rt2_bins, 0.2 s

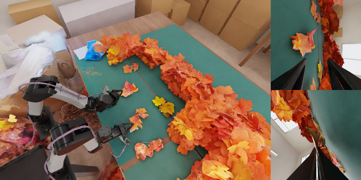R 441 -196 70, 97 -9 -21, -15 43 -89, 1. L 495 20 91, 89 27 -37, 40 -8 91, 48. Camera 323 -406 838, 31 44 -84, 81 -58 0

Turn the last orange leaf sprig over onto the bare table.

0 128 128 128 128 128 128 255 130 117 117 122 124 138 119
